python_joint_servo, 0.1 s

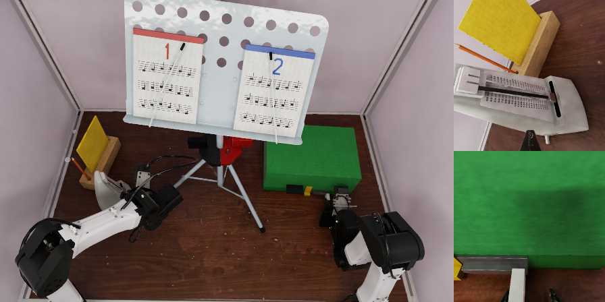R joints 9 108 14 70 10 5, 361 -374 19, 91 -3 -41, -3 -100 0, 30. L joints -45 98 68 -57 -61 -40, 322 292 146, 62 61 -49, 21 -74 -64, 0. Camera -123 -12 1113, 53 0 -85, 1 -100 1
right.servo_j([0.161, 1.877, 0.239, 1.214, 0.169, 0.084])
right.gripper.move(0.030)
left.servo_j([-0.778, 1.710, 1.182, -0.995, -1.060, -0.699])
left.gripper.move(0.000)

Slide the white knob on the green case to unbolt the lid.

right.servo_j([0.245, 1.795, 0.141, 1.230, 0.268, 0.121])
